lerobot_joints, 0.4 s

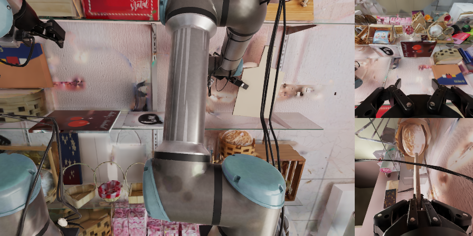R joints 82 -59 90 -136 -149 76, 664 -427 171, 1 -87 -49, 100 -2 4, 14. L joints 56 -146 134 -129 -62 -20, 373 291 361, 83 1 -55, 0 100 2, 88. Camera -342 -67 418, 93 -5 -38, -4 -100 2
{"right_j1.pos": 81.6, "right_j2.pos": -59.0, "right_j3.pos": 90.0, "right_j4.pos": -136.0, "right_j5.pos": -149.4, "right_j6.pos": 75.6, "right_grip.pos": 16, "left_j1.pos": 56.3, "left_j2.pos": -146.2, "left_j3.pos": 134.1, "left_j4.pos": -129.1, "left_j5.pos": -62.1, "left_j6.pos": -19.6, "left_grip.pos": 100}

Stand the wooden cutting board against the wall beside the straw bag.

{"right_j1.pos": 82.0, "right_j2.pos": -56.6, "right_j3.pos": 86.8, "right_j4.pos": -133.6, "right_j5.pos": -150.5, "right_j6.pos": 76.8, "right_grip.pos": 0, "left_j1.pos": 56.3, "left_j2.pos": -146.2, "left_j3.pos": 134.1, "left_j4.pos": -129.1, "left_j5.pos": -62.1, "left_j6.pos": -19.6, "left_grip.pos": 100}
